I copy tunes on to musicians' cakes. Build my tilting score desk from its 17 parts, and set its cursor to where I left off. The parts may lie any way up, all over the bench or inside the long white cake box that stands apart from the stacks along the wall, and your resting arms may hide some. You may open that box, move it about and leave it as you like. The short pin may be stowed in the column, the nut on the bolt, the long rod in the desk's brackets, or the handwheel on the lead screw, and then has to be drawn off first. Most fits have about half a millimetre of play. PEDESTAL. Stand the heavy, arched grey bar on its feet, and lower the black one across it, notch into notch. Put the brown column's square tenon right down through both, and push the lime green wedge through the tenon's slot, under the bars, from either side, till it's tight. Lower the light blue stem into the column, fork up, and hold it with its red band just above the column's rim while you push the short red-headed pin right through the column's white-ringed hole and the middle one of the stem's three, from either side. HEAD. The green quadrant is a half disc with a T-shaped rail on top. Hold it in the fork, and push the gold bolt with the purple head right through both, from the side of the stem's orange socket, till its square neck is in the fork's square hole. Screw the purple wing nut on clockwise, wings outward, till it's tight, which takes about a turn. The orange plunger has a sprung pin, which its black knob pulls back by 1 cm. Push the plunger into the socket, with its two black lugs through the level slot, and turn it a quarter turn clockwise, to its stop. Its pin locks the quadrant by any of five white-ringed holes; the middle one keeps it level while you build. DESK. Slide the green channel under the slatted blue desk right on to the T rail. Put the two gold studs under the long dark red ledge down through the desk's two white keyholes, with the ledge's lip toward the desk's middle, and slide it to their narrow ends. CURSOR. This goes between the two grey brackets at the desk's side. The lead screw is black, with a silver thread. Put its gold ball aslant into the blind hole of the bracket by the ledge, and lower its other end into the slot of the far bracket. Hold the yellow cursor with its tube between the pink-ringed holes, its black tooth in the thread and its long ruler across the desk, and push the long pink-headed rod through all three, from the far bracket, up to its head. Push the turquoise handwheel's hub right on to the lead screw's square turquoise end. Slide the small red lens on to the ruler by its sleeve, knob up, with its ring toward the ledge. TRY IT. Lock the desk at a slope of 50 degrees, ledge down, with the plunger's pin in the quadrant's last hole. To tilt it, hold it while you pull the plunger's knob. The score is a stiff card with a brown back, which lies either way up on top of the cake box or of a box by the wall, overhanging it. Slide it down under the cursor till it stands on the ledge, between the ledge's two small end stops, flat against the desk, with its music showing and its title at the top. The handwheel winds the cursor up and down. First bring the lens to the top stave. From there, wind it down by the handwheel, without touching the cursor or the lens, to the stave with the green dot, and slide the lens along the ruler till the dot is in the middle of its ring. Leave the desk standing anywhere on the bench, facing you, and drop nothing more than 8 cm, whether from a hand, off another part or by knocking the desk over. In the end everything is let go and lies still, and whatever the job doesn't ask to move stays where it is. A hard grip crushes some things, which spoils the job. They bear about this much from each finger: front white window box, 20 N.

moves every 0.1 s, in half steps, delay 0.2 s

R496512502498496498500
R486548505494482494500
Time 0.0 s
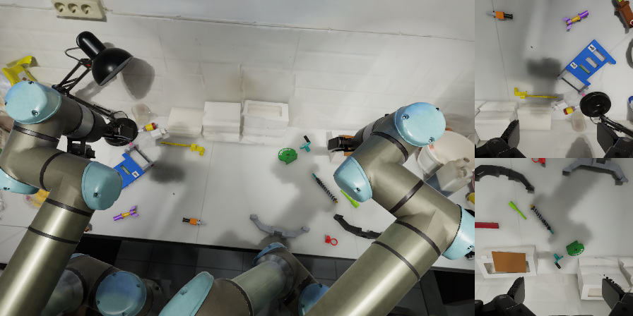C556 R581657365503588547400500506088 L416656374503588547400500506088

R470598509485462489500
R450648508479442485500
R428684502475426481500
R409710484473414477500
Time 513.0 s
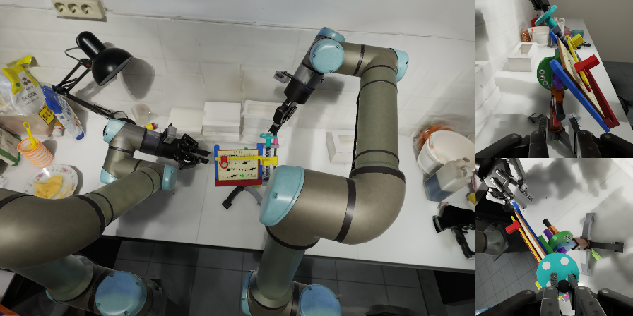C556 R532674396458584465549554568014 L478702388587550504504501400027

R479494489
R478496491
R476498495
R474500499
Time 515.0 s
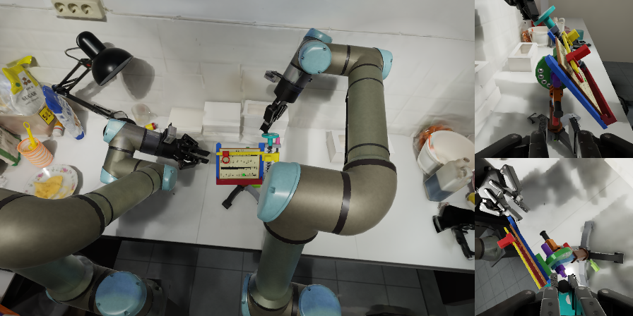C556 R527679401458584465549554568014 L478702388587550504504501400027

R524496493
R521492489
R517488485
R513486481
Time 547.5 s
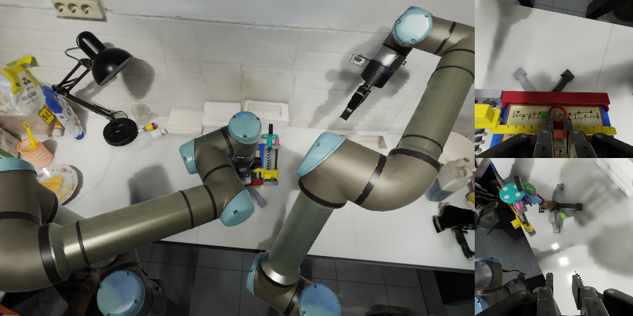C556 R588664402458584465550553568024 L506698371497598521400499492014

L508498502
L506500500
L504500502
L506500500
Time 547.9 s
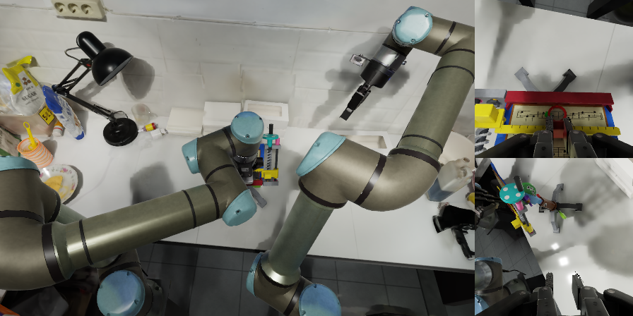C556 R588664402458584465550553568024 L507698371497598521400499492014

L506500502
L506500500
L506500502
L508500502
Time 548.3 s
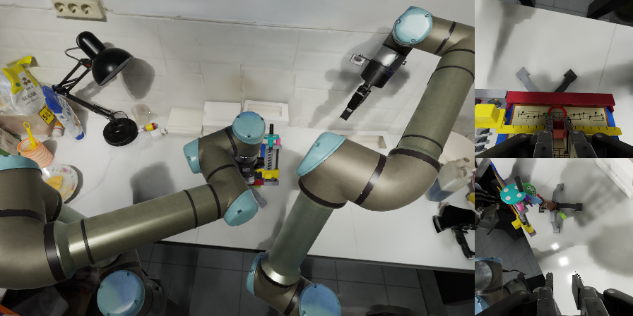C556 R588664402458584465550553568024 L508698371497598521400499492014

L508500502
L508498500
L506498500
L504500500
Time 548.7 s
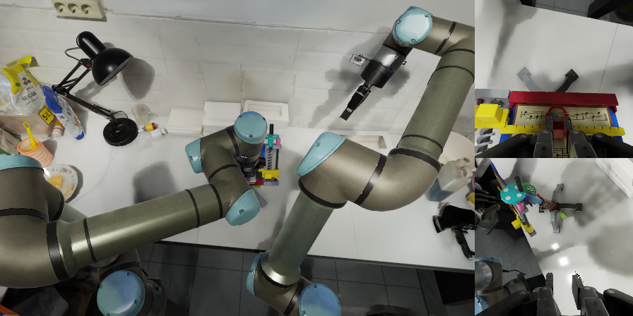C556 R588664402458584465550553568024 L509698371497598521400499492014

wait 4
L502500502
L504500502
L506500502
L506500500
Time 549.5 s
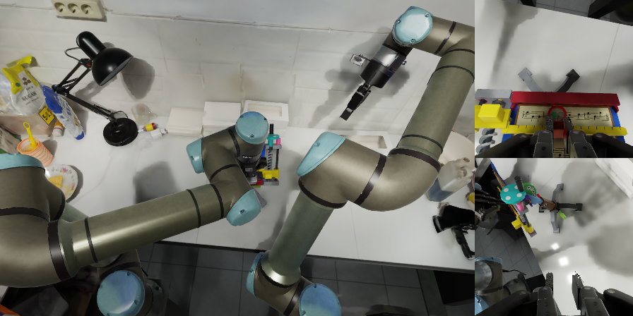C556 R588664402458584465550553568024 L510698371497598521400499492014

L506500500
L506498500
L504498500
hold
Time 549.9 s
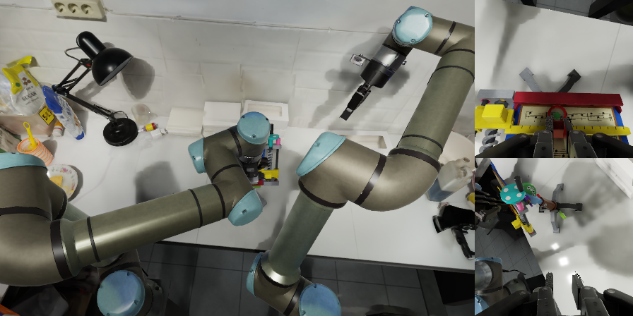C556 R588664402458584465550553568024 L511698371497598521400499492014

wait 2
L498500500
L496500500
L494500500
L494500500
hold
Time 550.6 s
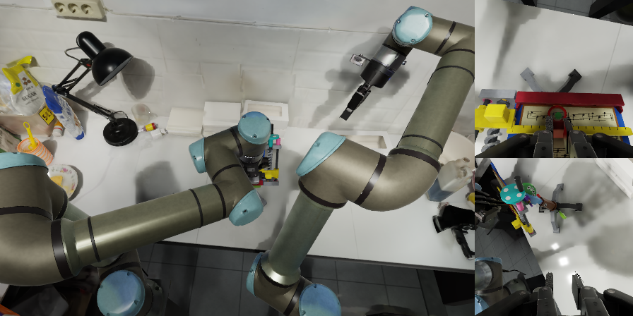C556 R588664402458584465550553568024 L511698371498598521400499492014

hold
hold
L498500500500500500514
L500500500500500500510
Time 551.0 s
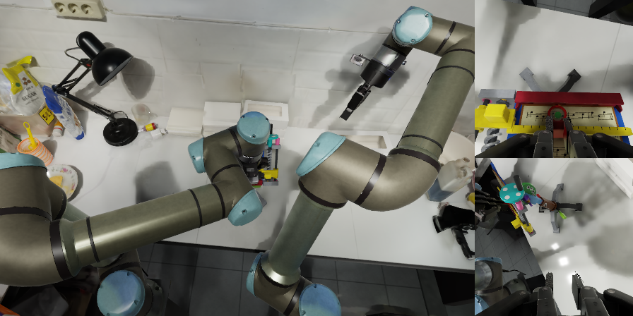C556 R588664402458584465550553568024 L510698371497598521400499492014

L500500500500500500510
hold
L500498500
hold
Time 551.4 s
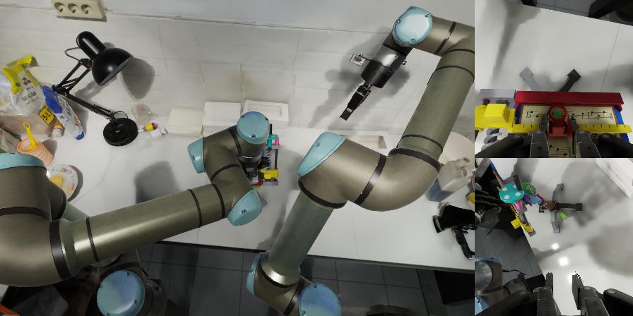C556 R588664402458584465550553568024 L510698371497598521400499492023

L502492498
L502484498
L502470494
L502462492
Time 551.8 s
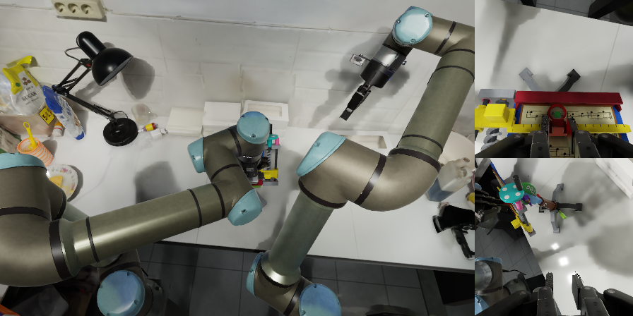C556 R588664402458584465550553568024 L510697371497598521400499492023

L503448490
L504442492
L502436494
L502438494
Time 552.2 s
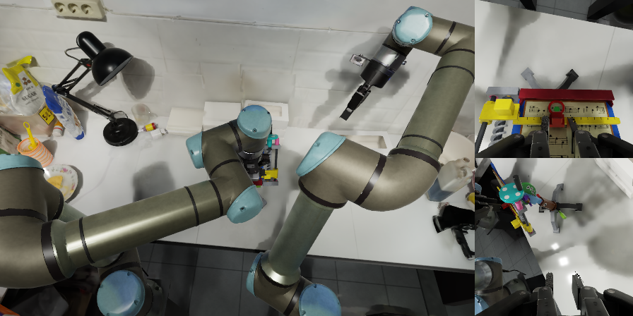C556 R588664402458584465550553568024 L511688369497598521400499492023

L502460496
L502482498
hold
hold
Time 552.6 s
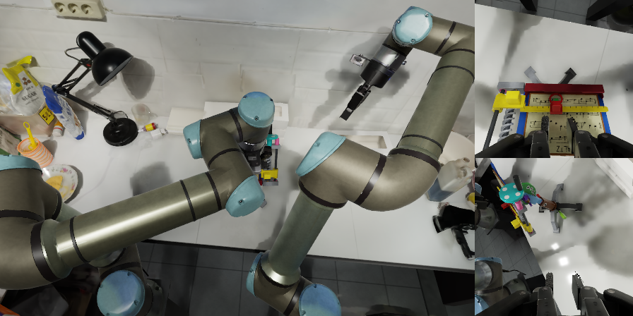C556 R588664402458584465550553568024 L511681369497598521400499492023

R498506502500500504500
R493526510502496510500
R487558519507492518500
R479594529511486525500
R469622530516484535500
R459642530520482541500
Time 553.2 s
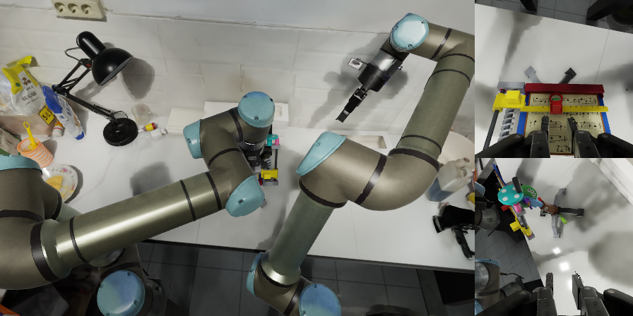C556 R586672405452581466541555573024 L511680369497598521400499492023

R449660523522482545500
R437670513526482547500
R424674500530484549500
R415672486534488548500
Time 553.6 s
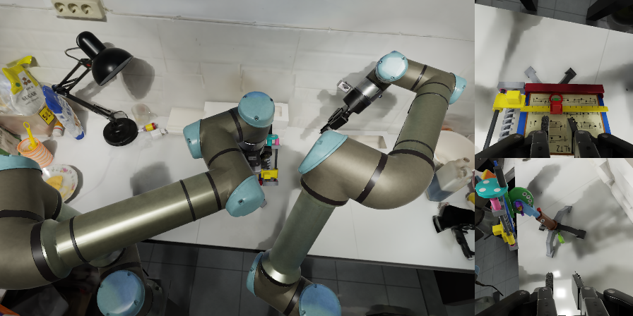C556 R577700409435570470517552584024 L511680369497598521400499492023

R409666472538492546500
R404654461540494544500
R401636451540496540500
R403618445538498536500
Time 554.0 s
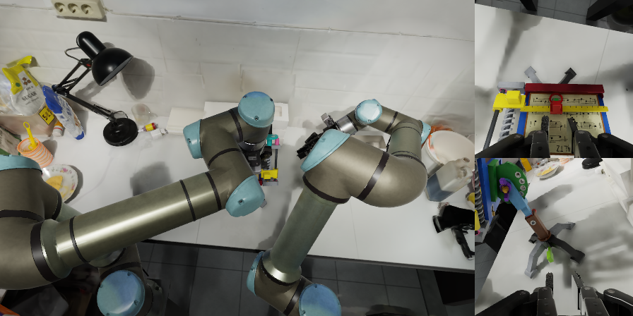C556 R560731405418554480498532595024 L511680369497598521400499492023

R409598442534502530500
R419578444531504524500
R432558451525504519500
R448540461519504513500
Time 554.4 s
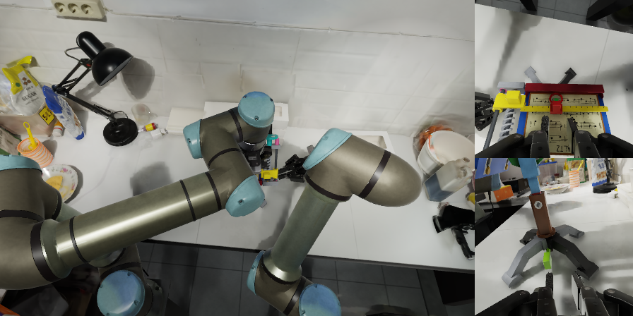C556 R543750395409539491494509599024 L511680369497598521400499492023

R469522476510502509500
R487510489506502504500
hold
hold
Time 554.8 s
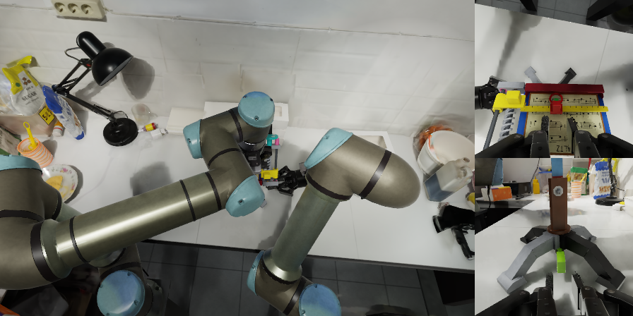C556 R535755390406534495495499600024 L511680369497598521400499492023

hold
hold
R496500500500500500476
R492502500500500500476
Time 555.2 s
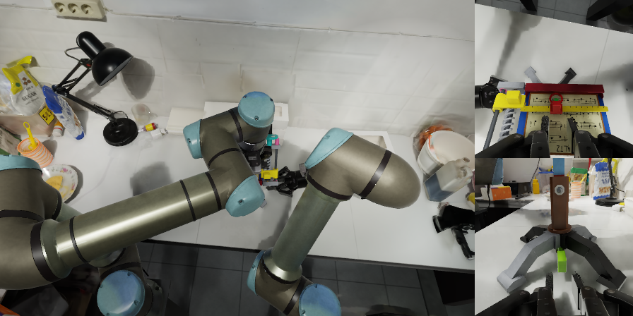C556 R535755390406534496495499600024 L511680369497598521400499492023

R490504500500500500477
R490504500500500500493
R490504498
R490504498
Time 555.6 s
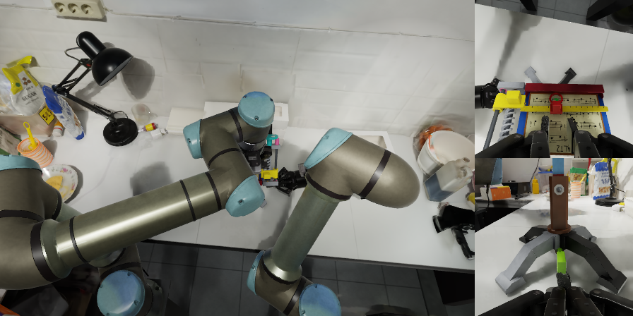C556 R534755390406534496495499600001 L511680369497598521400499492023

R494504498
R494504500
R494504498
R492504498
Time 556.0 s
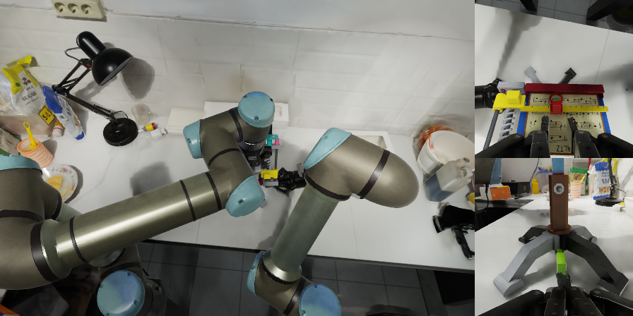C556 R533756390406534496495499600001 L511680369497598521400499492023

R492504498
R492504500
R494504498
R494504498
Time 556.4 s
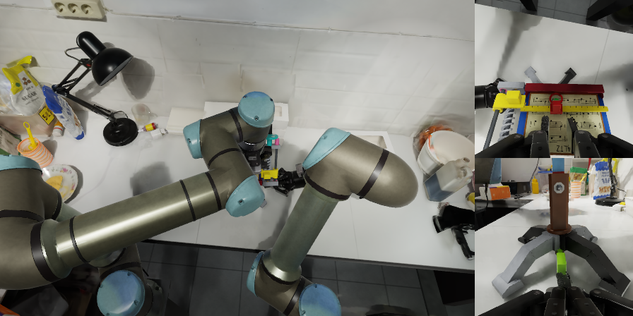C556 R532756390406534496495499600001 L511680369497598521400499492023

R494504498
R492504500
R492504498
R494504498
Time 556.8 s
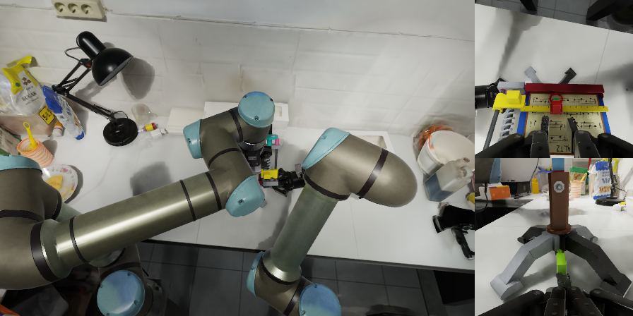C556 R531756390406534496495499600001 L511680369497598521400499492023

R496504498
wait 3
R496502498
R496502498
R494500500
R496500500
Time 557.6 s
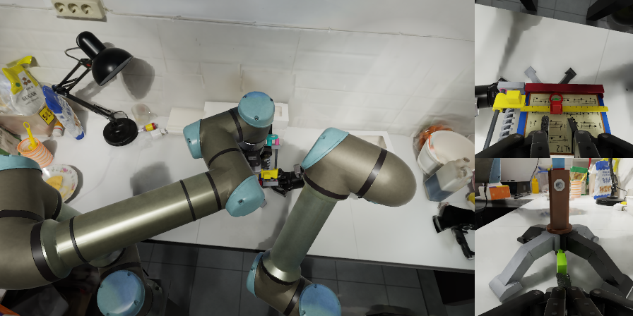C556 R530757390406534496495499600001 L511680369497598521400499492023

R494500500
R496500498
R494500498498498500500
R494500498
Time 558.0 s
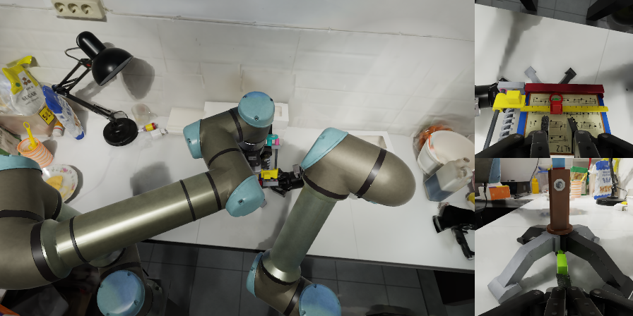C556 R529757390406534496495499600001 L511680369497598521400499492023

R494500500
R494500500
R494500498
R494500498
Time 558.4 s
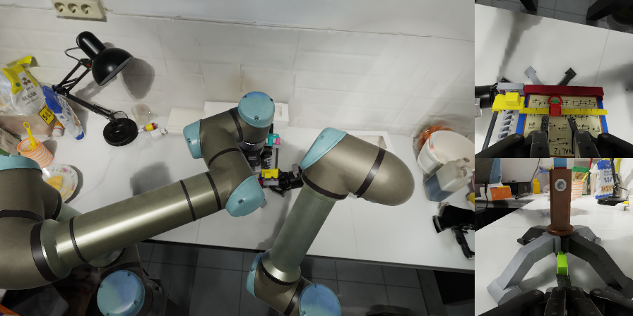C556 R529757390406534495494500600001 L511680369497598521400499492023

R500500500
hold
hold
hold
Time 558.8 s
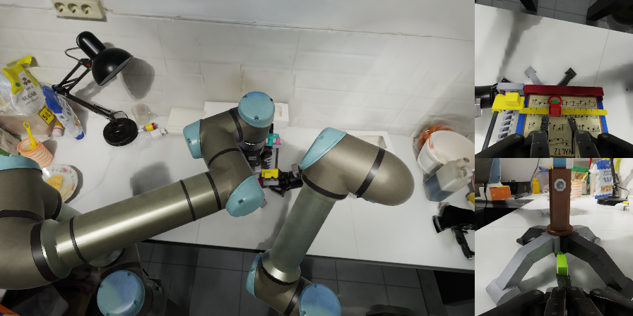C556 R529757390406534495495500600001 L511680369497598521400499492023

hold
R504498500
R510496500
R514494499
R514494501
R512492501
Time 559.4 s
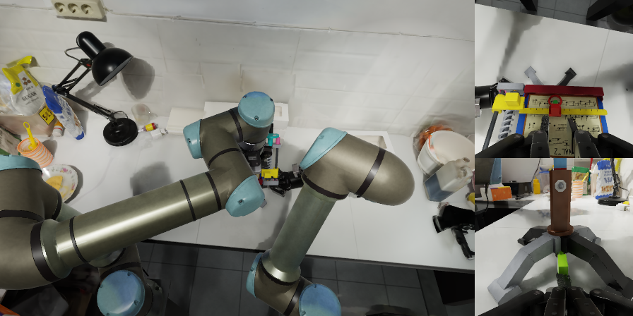C556 R530757389406534494494500600001 L511680369497598521400499492023

R512494503
R512494501
R510496502
R508496502
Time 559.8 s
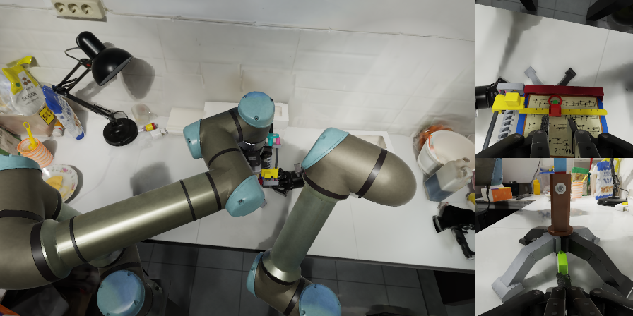C556 R532756390406534494494500600001 L511680369497598521400499492023

R508494502
R508494502
R508494502
R508496502
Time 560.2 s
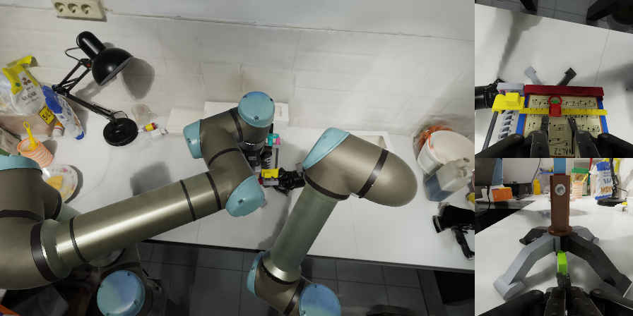C556 R533755389406534494494500600001 L511680369497598521400499492023

R508496502
R508496502
R508496502
R508496502
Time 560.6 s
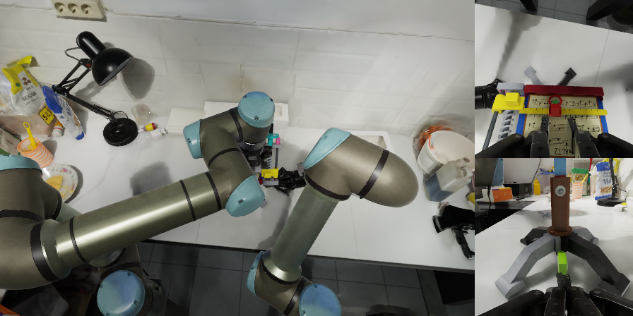C556 R534755390406534494494500600001 L511680369497598521400499492023

R508496502
R506496502
R506496502
R506496502
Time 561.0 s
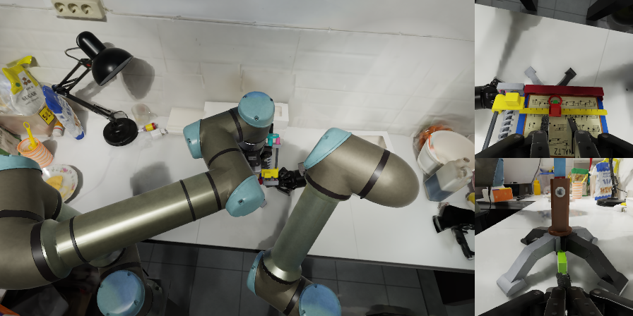C556 R534755390406534494494500600001 L511680369497598521400499492023

R506496502
R504498502
hold
hold
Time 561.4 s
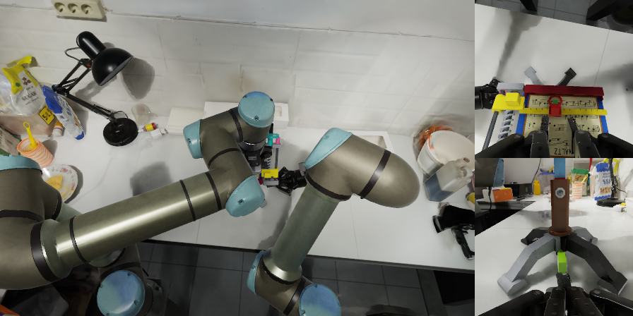C556 R535754390406534495494500600001 L511680369497598521400499492023

R514492501
R548472502
R596446495502502498500
R634420487
R653400472
R652388458
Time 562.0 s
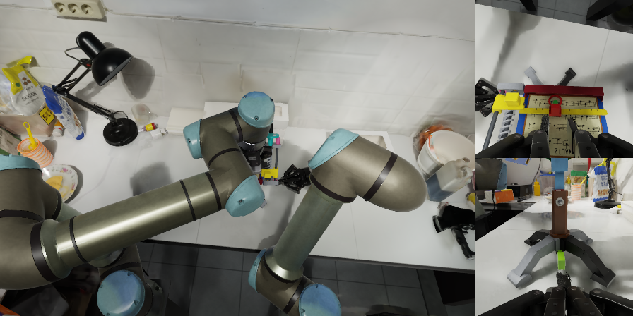C556 R550746389406535496495499600001 L511680369497598521400499492023

R638388449
R610404451500498502500
R570436464
R531472482
